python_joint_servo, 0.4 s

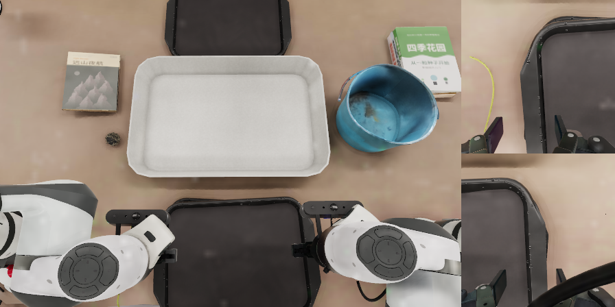R joints 76 -19 19 -169 14 150 80, -16 -202 110, -1 -1 -100, 6 -100 1, 65. L joints -79 -15 -20 -166 -10 151 -91, -38 191 111, 1 1 -100, 4 -100 -1, 65. Camera 1 3 860, 28 1 -96, 2 -100 0
right.servo_j([1.334, -0.340, 0.331, -2.951, 0.236, 2.614, 1.405])
right.gripper.move(0.065)
left.servo_j([-1.387, -0.269, -0.355, -2.904, -0.181, 2.630, -1.594])
left.gripper.move(0.065)

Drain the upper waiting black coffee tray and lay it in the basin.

right.servo_j([1.363, -0.372, 0.350, -2.972, 0.260, 2.616, 1.430])
left.servo_j([-1.412, -0.264, -0.377, -2.892, -0.217, 2.632, -1.637])
